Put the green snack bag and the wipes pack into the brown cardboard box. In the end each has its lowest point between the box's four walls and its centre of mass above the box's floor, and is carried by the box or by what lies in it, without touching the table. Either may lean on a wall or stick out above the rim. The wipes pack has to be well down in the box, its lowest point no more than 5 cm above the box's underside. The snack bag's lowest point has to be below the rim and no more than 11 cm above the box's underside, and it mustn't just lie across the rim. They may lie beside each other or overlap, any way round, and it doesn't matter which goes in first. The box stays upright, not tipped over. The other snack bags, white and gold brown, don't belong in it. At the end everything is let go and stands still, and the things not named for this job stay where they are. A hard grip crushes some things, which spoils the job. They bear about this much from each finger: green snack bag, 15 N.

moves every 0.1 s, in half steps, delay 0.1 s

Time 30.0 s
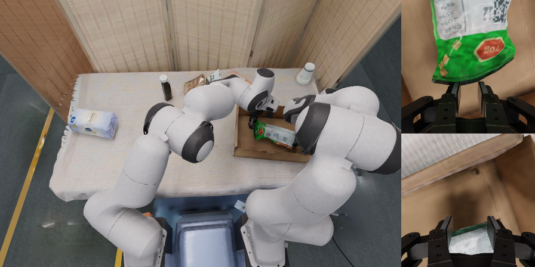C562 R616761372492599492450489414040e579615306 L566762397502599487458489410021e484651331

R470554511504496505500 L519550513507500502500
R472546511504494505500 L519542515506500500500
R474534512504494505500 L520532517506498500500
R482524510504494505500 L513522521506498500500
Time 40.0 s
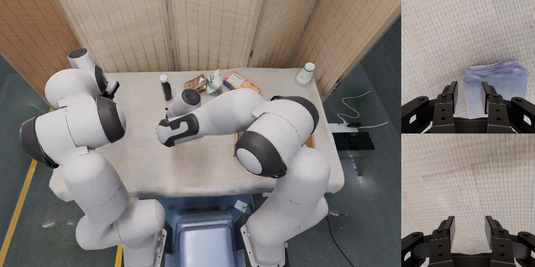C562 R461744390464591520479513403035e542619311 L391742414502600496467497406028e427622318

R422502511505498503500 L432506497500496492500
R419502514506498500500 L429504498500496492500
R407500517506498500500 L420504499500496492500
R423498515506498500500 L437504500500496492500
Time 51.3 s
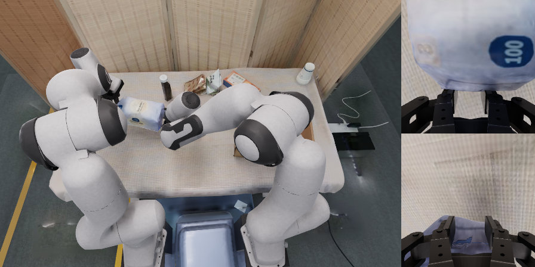C562 R460745396460588527482521404035e545623318 L402739414508600498467501405028e429620316

R563458475507496502500 L623486459
R568458475509496502500 L627486458499500504500
R570458475509496502500 L629486457
R563460475508496500500 L620488456
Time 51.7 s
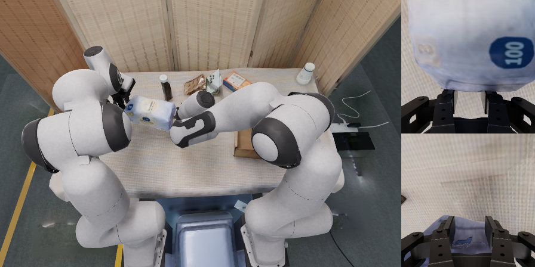C562 R473743394459588526481520404035e554619314 L416737414508600498467501406028e433618312

R568462475510496499500 L625490456
R570464475510496497500 L626490454
R561468475508494498500 L620492454499500502500
R562472477507494496500 L624492452
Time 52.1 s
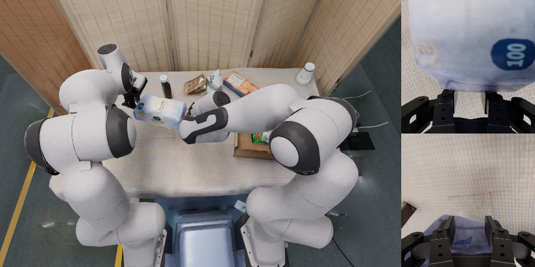C562 R486739392459587528479521404035e562615309 L429734413508600498466501406028e436616310

R538478480507494496500 L597496454
R538482480507494496500 L601496453
R521486481505494496500 L579500456
R525488480505494496500 L582498454
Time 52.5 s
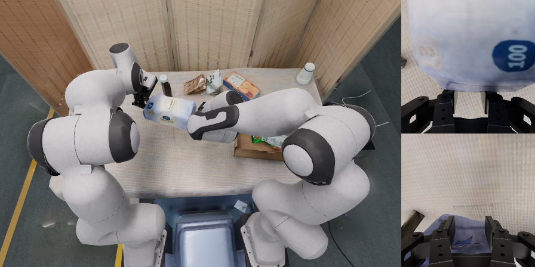C562 R495737391460587529479522405035e566613303 L438733412509600498465501406028e438615308

R540488480503494497500 L597496454499500504500
R556488479503494497500 L615494453
R560488478503494497500 L617494452
R564488477503492497500 L623492451
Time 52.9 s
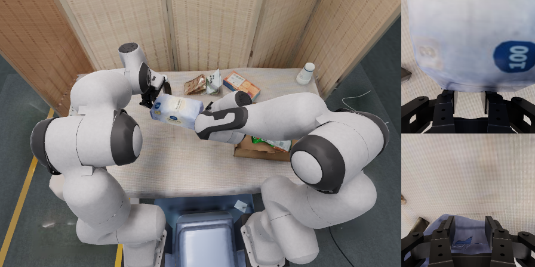C562 R506735390462587530477523405035e570611297 L448732412509600498465501406028e440615307

R563486473502492501500 L623492451
R552482470499494504500 L610492450499500504500
R550480466500494508500 L611492452
R552476464500496508500 L611492454500502506500
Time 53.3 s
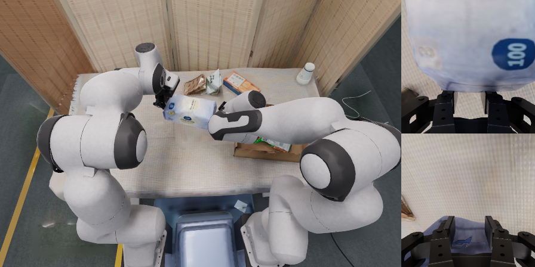C562 R520736390466589531479524405035e575611292 L463732410509600497464501407028e443615307

R543478464500496508500 L606492456
R548478465500496508500 L609492459
R550478466500496508500 L611492460
R543480468502496508500 L606492464501502504500
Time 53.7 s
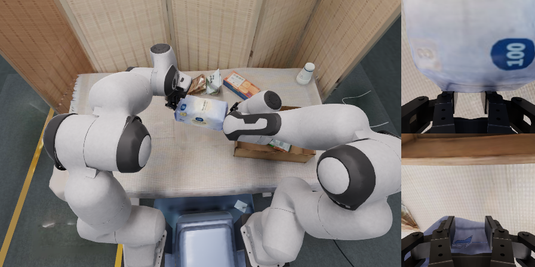C562 R533735388467590530477523405035e583611286 L476731408508600497464500407028e446615306

R547480467502494508500 L609494465
R548482467502494508500 L614498468
R545482468504492507500 L606500470
R549484469504492507500 L611504473
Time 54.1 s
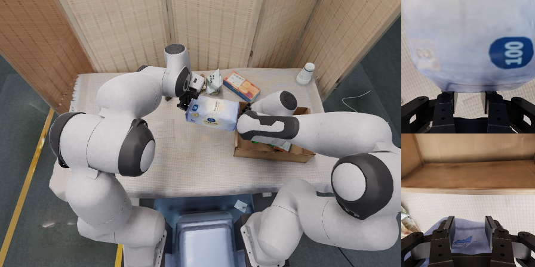C562 R546734386468590530475522406035e589612279 L489729406509600498463501407028e448615306

R551484468504492505500 L615506474499502504500
R545486470504492505500 L610508475
R550488470504492505500 L612508477
R552488470504492507500 L614508476
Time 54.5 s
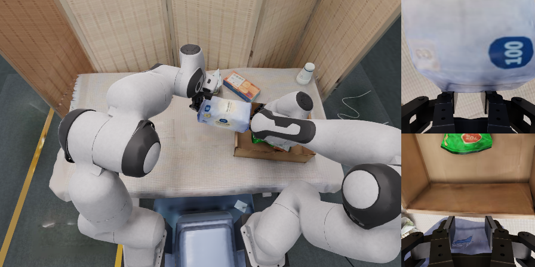C562 R559733384469590530474522406035e592613272 L502729404509600498462501408028e451616307

R544490472504492507500 L608508478499502504500
R546488474504492507500 L611506479
R549488477504492505500 L613506481
R544486480504490505500 L607506480
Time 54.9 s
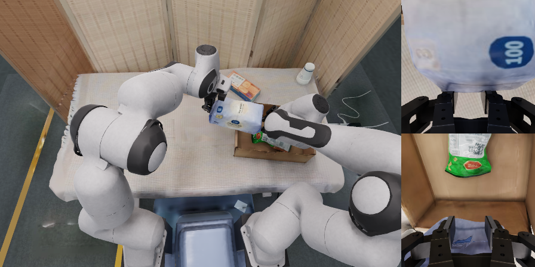C562 R572733382469590530473522406035e595615266 L515729403508600497460501408028e455618310

R549488481504490505500 L611506481
R551490483504490505500 L613508481501500504500
R545492482504490505500 L607510482
R547494484504492505500 L612510483
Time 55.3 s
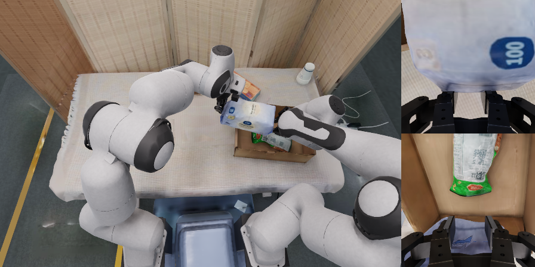C562 R585733380470591530472522406035e597616262 L528729401508600496460500409028e459621314

R550496485504492505500 L614510483
R544496487504490505500 L606510485501500504500
R547496488504490505500 L610510484
R547496488506490505500 L610510484
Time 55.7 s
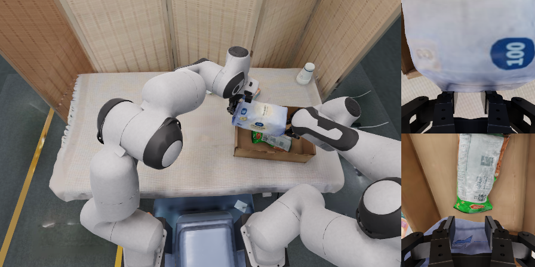C562 R598734378471591530471521407035e598617260 L541730400507600496459499409028e464625317

R541496490506492505500e530522474 L606510485503500503500
R519496492506490505500e529520477 L581508486
R507494496504490507500 L572506489
R498494501505490509500 L562502490
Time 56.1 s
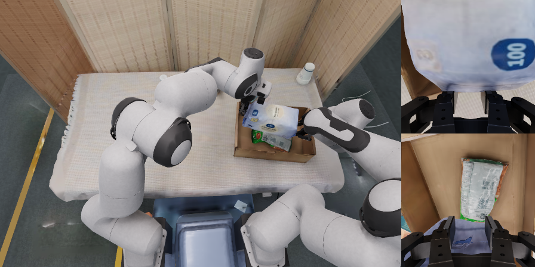C562 R609734376473591530470522407035e600618259 L552731399507600495458499409028e469629321

R496494501507488508500 L559500488
R495494504506488507500 L557500489
R490494503506488507500 L553500488
R487494504506488507500 L548500488
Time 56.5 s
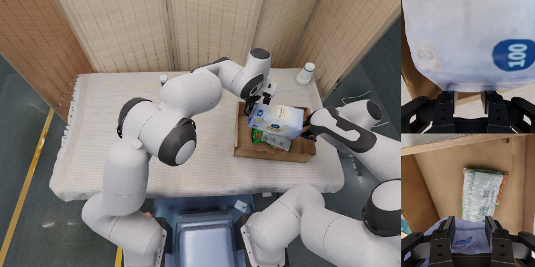C562 R614734375473591530470521407035e601619259 L558732399507600495457498410028e472632322

R483496505504488507500 L545500489504498501500
R481496506504488507500 L542500487
R481496506504488507500e525518484 L542498487
R478496504506488507500e523516485 L540498486
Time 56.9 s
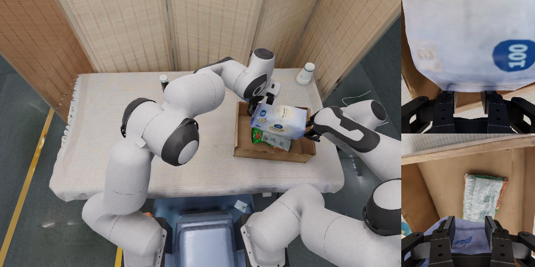C562 R617734374473591530470521407035e601619259 L561732399507600495457498410028e473633323

R473496506507490508500 L536498487
R468496505507490508500 L529496487
R464494507507490508500 L526496488
R463494509507488508500 L524496489
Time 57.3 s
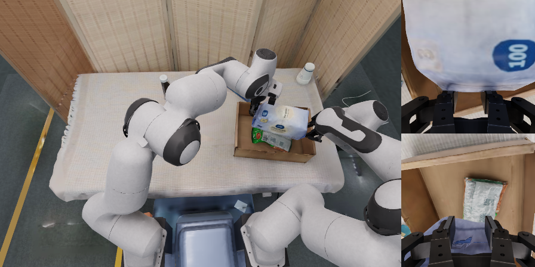C562 R619734374473592530470521407035e602620259 L563732399507600495457498410028e475634324

R463494509507488508500 L524496489
R463494509507488508500 L523496487
R462494507507490508500 L521498487
R461494508504490507500 L520500490
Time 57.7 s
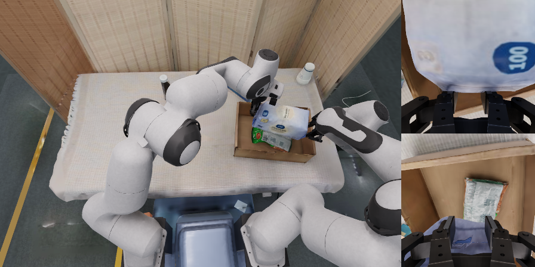C562 R619734374473591530470522407035e602620259 L563732399505600497458499409028e475634324

R461494508504490507500 L520500490
R461494508504490507500 L520500490
R459518508504490507500 L517524489
R456542507504490507500 L516546489
R456570507504490507500 L516574489
R459588508506492505500 L517594489
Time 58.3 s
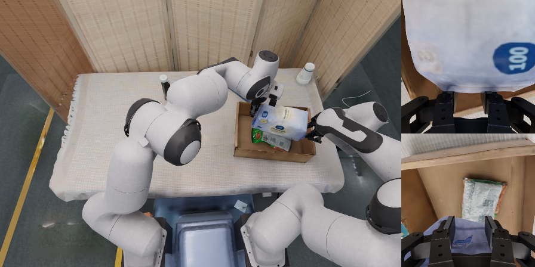C562 R619737374471591530471521407035e604621260 L563735399504600496458498409028e475635324

R459574508505492503500 L517580489
R458574506502492501500 L517580487
R460568506502492501500 L517572487503500495500
R462560505502492499500 L519560486505500494500
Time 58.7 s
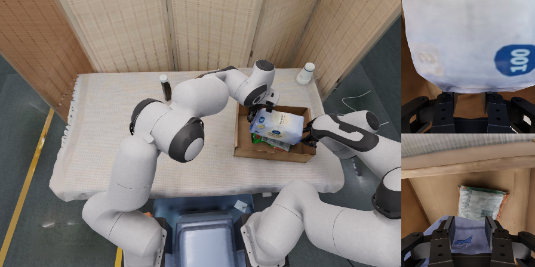C562 R618749374469590531470522407035e610623266 L562747399504600495458497409028e477640328

R468550503502492499500 L515548487505500494500
R475540501502492499500 L510536491505500494500
R485524498504492499500 L503520495505500494500
R493510496504492499500 L496508501507500496500
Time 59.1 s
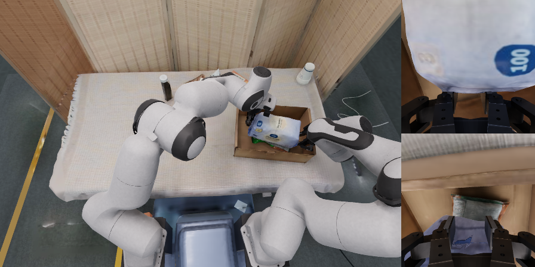C562 R618756374469590530470521407035e614625271 L562755399504600494458497409028e478643330

R499502496504492499500 L489498503507500496500
R503498495504494501500 L483496505505500496500
R507498494504494501500 L478494504
R512498492504494501500 L472494504
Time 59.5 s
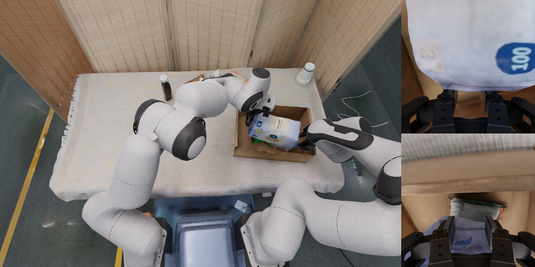C562 R618757373469590530471521407035e614625271 L562756399505600495458498409028e478643330

R516496491504494501500 L468494505
R522496491506496500500 L464494505
R519494494506496500500 L467494502
R516494497506496500500 L470496497
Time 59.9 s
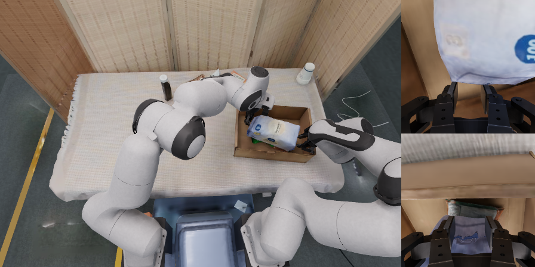C562 R619758372469591529472520406035e614625270 L561756401506600496459498409028e478643330

R510496499506496500500 L471496494
R509494502504496501500 L473496493
R509496502 L473494493
R509496502 L473494493
